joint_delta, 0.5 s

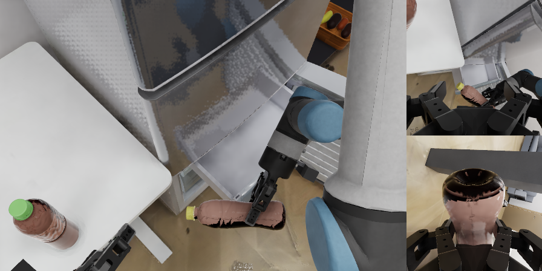R joints -225 -42 142 -136 -64 96, 256 -164 -25, -22 82 -53, -31 45 84, 52. L joints -205 -65 157 -228 -122 -33, 354 89 208, 34 -74 -59, -25 -67 70, 85. Camera 187 59 757, 33 -33 -89, -71 -71 0

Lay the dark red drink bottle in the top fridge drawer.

R500500500500500500460 L512466504531502531501
